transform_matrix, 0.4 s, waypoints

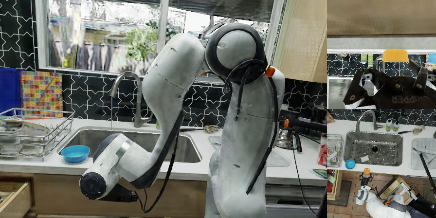R 458 -5 36, 59 -73 -35, 78 63 -1, 88. Camera -127 486 473, 60 -77 -24, -77 -63 10
matrix: -0.223 0.779 0.586 0.458 0.267 0.627 -0.732 -0.005 -0.938 -0.007 -0.348 0.036; gripper: 0.088

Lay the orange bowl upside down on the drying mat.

matrix: -0.244 0.786 0.569 0.474 0.292 0.619 -0.730 -0.012 -0.925 -0.012 -0.380 0.024
